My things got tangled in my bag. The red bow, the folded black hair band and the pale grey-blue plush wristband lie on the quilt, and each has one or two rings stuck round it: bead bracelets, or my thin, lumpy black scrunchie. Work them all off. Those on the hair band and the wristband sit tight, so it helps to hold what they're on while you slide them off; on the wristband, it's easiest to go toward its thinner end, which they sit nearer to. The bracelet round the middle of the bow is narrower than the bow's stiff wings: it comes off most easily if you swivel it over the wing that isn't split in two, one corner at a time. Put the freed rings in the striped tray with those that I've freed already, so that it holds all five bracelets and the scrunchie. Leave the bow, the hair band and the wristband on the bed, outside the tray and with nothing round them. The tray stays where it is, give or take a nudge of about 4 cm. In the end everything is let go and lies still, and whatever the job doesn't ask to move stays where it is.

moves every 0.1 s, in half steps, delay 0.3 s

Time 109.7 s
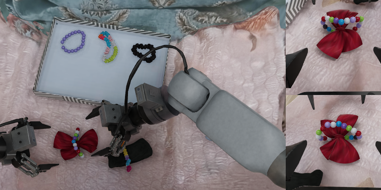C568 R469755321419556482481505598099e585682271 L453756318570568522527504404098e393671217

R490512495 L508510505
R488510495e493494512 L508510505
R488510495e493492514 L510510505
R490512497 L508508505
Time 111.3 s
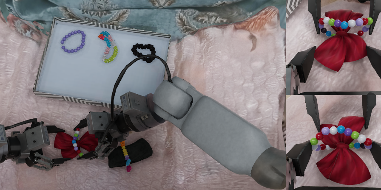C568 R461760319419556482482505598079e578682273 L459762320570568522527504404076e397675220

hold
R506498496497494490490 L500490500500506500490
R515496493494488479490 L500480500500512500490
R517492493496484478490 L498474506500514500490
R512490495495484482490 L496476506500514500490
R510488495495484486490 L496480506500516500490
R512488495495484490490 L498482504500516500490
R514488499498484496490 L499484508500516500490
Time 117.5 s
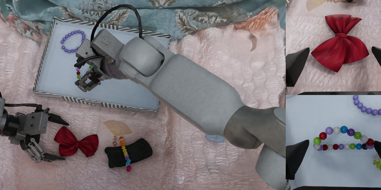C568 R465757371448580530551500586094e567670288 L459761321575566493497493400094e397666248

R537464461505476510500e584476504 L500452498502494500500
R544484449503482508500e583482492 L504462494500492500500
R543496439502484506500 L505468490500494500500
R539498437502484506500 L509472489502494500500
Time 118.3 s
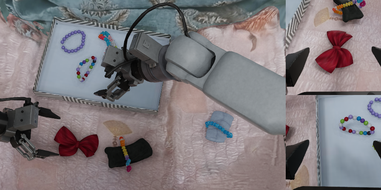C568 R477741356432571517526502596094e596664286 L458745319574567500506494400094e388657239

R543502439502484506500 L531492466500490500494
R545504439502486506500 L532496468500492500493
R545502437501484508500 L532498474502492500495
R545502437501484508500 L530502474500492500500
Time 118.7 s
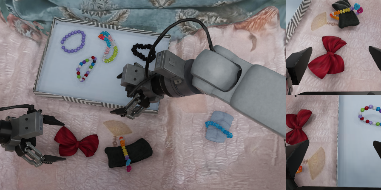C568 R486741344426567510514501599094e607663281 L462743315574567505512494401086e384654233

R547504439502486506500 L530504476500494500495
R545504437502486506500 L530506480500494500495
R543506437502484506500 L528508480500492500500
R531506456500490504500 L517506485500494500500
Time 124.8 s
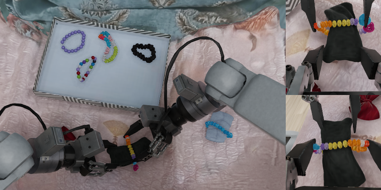C568 R495753313425554462475530592077e600667282 L492756311572567517531491405052e392667232

R550492534492504493490 L488478499
R554490534494504494490 L488476499
R564488535497504492490 L486476497
R572486535496504494490 L488474497
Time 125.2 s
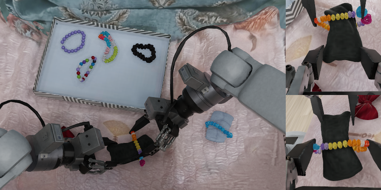C568 R499749315426553458474536590077e601665283 L492751311572567517531491405052e390665231

R548480556505508486490 L488486497
R511466567513510483490e522454522 L494496500
R478454547513504491490e510458525
R473474542511502491490 L500508498
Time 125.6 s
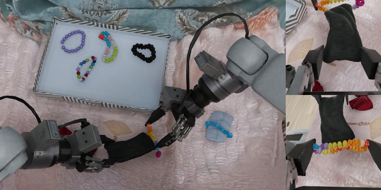C568 R510746321428555458479540589076e603661285 L491746311571568517531491405052e389662230

R470492552511506485490 L500514498502502498490
R457488563515506485490 L500520498
R467486542511502493490 L498516498
R469492540509504491490 L500516498502500500490
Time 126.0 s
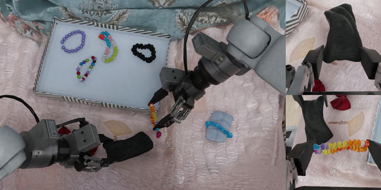C568 R508742332432566467488535593076e604655289 L490746312572568517531492405052e388662230

R466498556511506485490 L500518498
R453490561515506485490 L500522496502500500490
R453490563515506485490 L500522500504500500490
R459494561513506485490 L498522500
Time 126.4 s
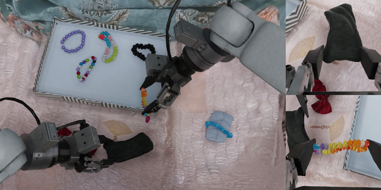C568 R502741342438574475495528596076e598652293 L490749311572567518530493405052e389663230

R457492565513508485490 L498522498502502500490
R473494540509504491490 L498514500
R475504538511504489490 L500516498
R472518552515508483490 L500520498502500500490
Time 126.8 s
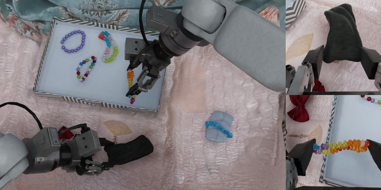C568 R493741354446583486503518598076e588649299 L491753311572567519530495405052e390664230

R463510543513506487490 L500522498e509514491
R476524526511506489490 L498522498502500500490e509514493
R495540520509506487490 L500516500504500498490
R491542507507504490490 L498518500
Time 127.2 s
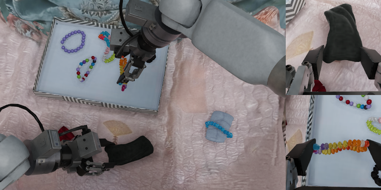C568 R488743363454589496509509599076e579648301 L491756311572566519529496404052e391666230

R488532505507504492490 L498516498
R496526504504502496490 L500514500502502500490
R494520500 L498512500
R498516502 L500512498
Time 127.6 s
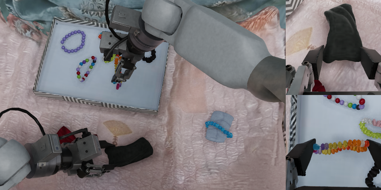C568 R486750367461592504513502599076e572650301 L491759312573565520529498404052e392668229

R496512502 L500510500
R494512502500500498490 L500508498
R494512500 L498508498
R494512500 L500510498502500500490
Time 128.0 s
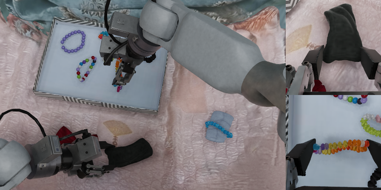C568 R486755368462592505514501599076e569652300 L490761312573565521528499404052e393669230

R496508502 L500508498
R496502502502500500523 L500506498500500500520
R496500502502500500523 L498504498500500500520
R498500500500500500520e498492504 L498504498500500500517
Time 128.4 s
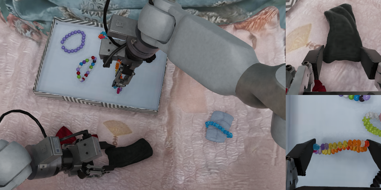C568 R486757367463593505514501599076e567652300 L490762312573565521528499404052e393669230

R500498502500500500508 L500504498500500500506
R500496504 L500504498
R496494502
R496494502
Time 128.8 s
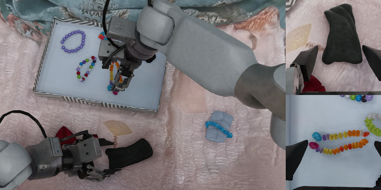C568 R485758367463593505515501599097e567652300 L490762312573565521528499404070e393669230

R498496504
R500496504
R498496504
R498496504
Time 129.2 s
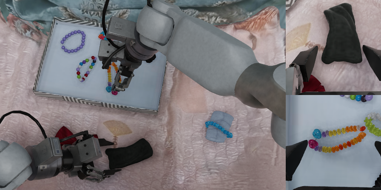C568 R485758367463593505515500599097e567652300 L491763312573565521528499404071e394669230

R498496504
R496494502
R494494502
R494494502
R496494502
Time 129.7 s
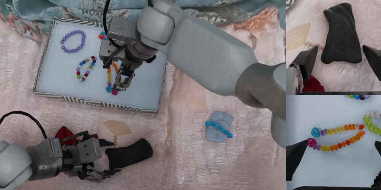C568 R486758367463593505515500599097e567652300 L491763312573565521528499404071e393669229

R496494502
R496494502
R496496502
R496496502
R498496502
R498496502
R502460502500492500500 L494476498
R506426500500486500500 L490452497
R516418503502478500500 L490436499498502500500
R521434494500468500500 L496434500
R543460485498468500500 L500440502498502498500
R561476485500472500500 L500448500
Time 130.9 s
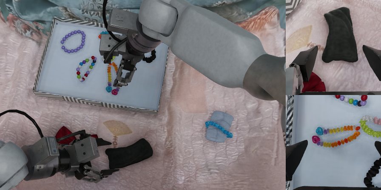C568 R487749367463593502508501600097e571647302 L489758311573565521528499404071e391666228

R559488486500478498500 L500460502498500500500
R554490482500478500496 L514468505498500500500
R556490476500474500500 L530472506496502498500
R559494482498478498500 L532474506
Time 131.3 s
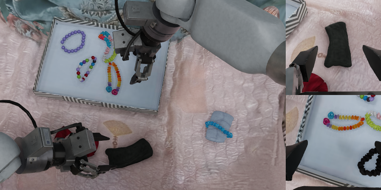C568 R497742364464593494487501599097e579641304 L489747311573565519528497404071e388662228

R556492482498478500500 L533478509498502498506
R558490478500474500500 L539480511498500500506
R559494484500478498500 L539480509
R556494482500478500495 L541484509498502498505e521524514
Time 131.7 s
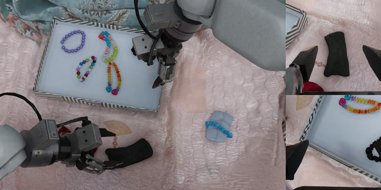C568 R508741360466593487470502595095e586638304 L493743312574565517527494404072e389663230

R558492478500474500495 L547488512e527530518
R558494482498478500500 L543488513
R554492482498478500500 L539490511498500500500
R562492481500474500500 L545490513
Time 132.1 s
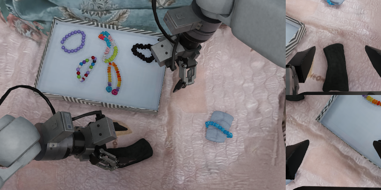C568 R520740355468593481454503589093e592635303 L502740314574565516526493404079e392667234

R557492484500480498500 L543490511
R558492482500480498495 L539492513498502500507
R560492476498472500495 L543492515496502500507
R556494482498478500500 L541492513498500498505
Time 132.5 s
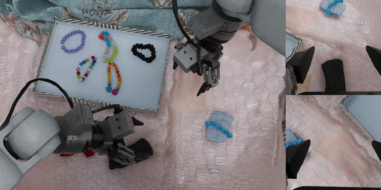C568 R532739351472593475440504580091e598633301 L511738316575565515526491404080e398671238

R555496484500480500500 L537494509498500500505
R564496479500476500500e525474494 L537494511
R568498479500478498500e525472494 L543490513
R558508482500476498500 L547492514498500498505
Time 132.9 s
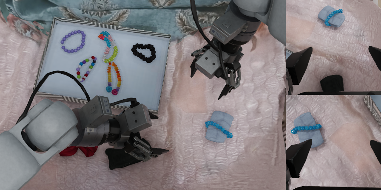C568 R544738347477593470427504569086e603631300 L520737318575565513526490404087e403675243

R541518483498474500500 L547492514e527502538
R529518486498480500500 L537492513498500500500e519494538
R515524491498486498500 L525494510
R502526496500488500500e477498512 L521496508
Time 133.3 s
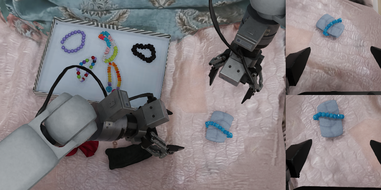C568 R556739343483593467416504555086e607628298 L529735320576564512525488404092e409677248

R496526498500490500500e477496512 L520496505498502500500
R504518498500492498500 L514498507
R500514500 L512498505
R498514498500494500500 L510498503e499486518
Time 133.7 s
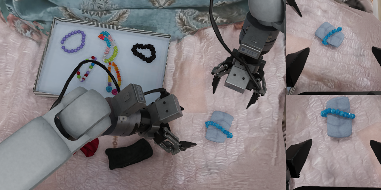C568 R559744341487592464411505546086e605629299 L535734322576565511525488404094e412677253

R498514498500492500500 L512496503e496484522
R498514500500494500500 L508496507
R498514500 L506500504
R498508500 L504498502
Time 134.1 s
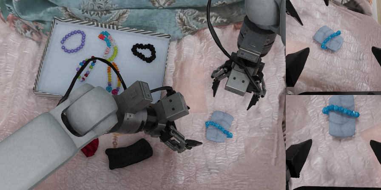C568 R559747341489593464410505542086e603630300 L539734323576564510524487404094e414677256

Re490494505 Le497492508
Re492492505
R500496502
R498496502 L496500502
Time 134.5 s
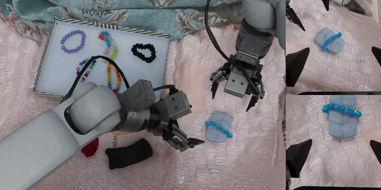C568 R559749340489593464409505541086e602631300 L540733323576564510524487404094e414676258

R496498502
R496498502
R496498502
R496498502
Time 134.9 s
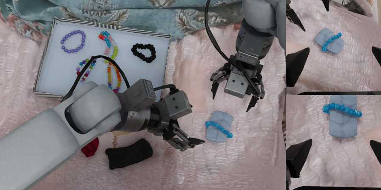C568 R560749340489593464409506541086e601630301 L540733323576565510524487404094e414675259

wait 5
R494520494498500498500
R487540485
R486552477
R492550479
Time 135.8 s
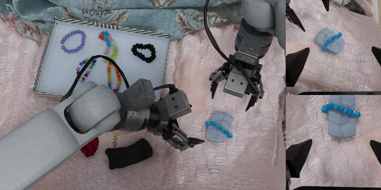C568 R559749341489593464409506541086e601631301 L540733323576565510524487404094e414675259

R497544484
R497540484
R501524490500502498460
R500510494500502500460
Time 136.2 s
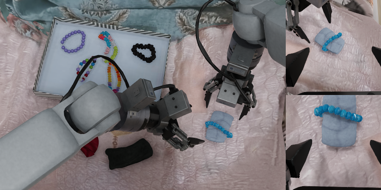C568 R556758337490592463409506540086e597635301 L540733323576565510524487404094e414675259

R500502500500500500460
R502502498500500500460
R502502498500500500460
R500502498500500500460
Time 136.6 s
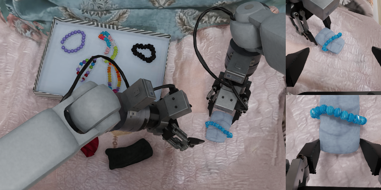C568 R556762336490592463409506541054e597638301 L540733323576565510524487404094e414675259

R500502498500502500460
hold
R500480496496510504490
R500460494493518508490
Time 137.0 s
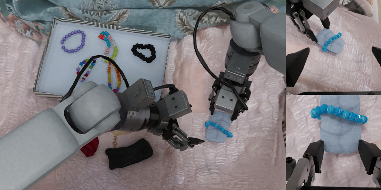C568 R556762336490592463409506541048e597638300 L540733323576565510524487404094e414675259

R506462500493522512490
R502474498493526514490e540506481
R503486492491528513490e540514477
R503488490489530515490
